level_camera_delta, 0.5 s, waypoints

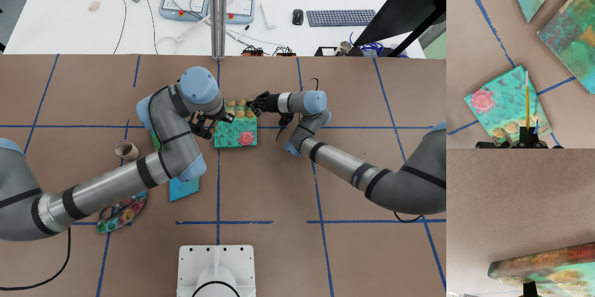R 134 797 499, -65 66 38, -50 0 -86, 0. L -1 667 363, 14 95 27, -89 0 47, 5. Camera 829, 2 94 34, 100 -2 0

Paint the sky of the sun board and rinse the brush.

R499504497499500499501 L503501503500492500495
